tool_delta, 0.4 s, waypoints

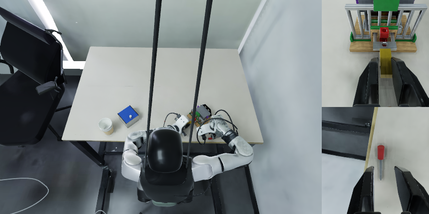R 301 958 396, 10 100 0, -20 2 98, 22. L 179 982 477, 72 42 55, 60 0 -80, 14. Camera 1019, 1 86 51, 100 -2 0

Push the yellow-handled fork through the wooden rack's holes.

R500500500500500500501 L508495519500500500496
